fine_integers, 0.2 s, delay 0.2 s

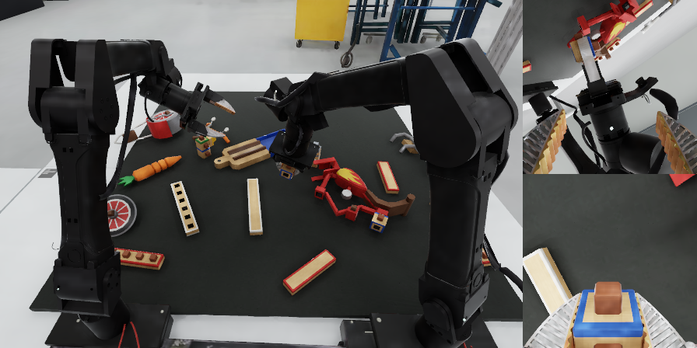R 355 -43 109, 30 9 -95, -34 -92 -20, 31. L 398 120 218, -6 -89 -45, 78 -33 54, 59. Camera -195 -3 566, 75 4 -66, 4 -100 -1
35489,-4262,10904,-29105,5554,-4260,3105,39786,12017,21753,19079,8725,-6135,5910

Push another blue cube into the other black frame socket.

31398,-10777,6124,-30571,7393,-292,0,39789,12017,21737,19083,8714,-6128,5872
